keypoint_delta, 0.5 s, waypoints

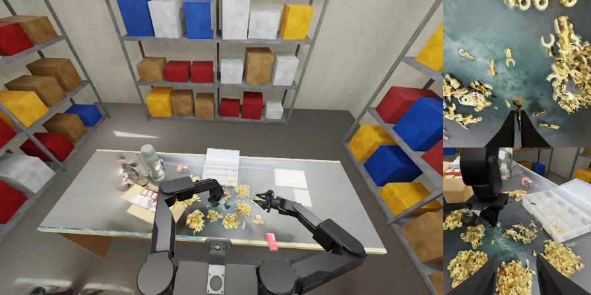R 211 968 530, -85 26 46, 47 -1 88, 37. L -25 1114 573, 2 100 5, -67 5 -74, 6. Camera 1156, 0 71 70, 100 0 0

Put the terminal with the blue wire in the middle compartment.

R500500500498500496502500504 L501465615523490578497477576
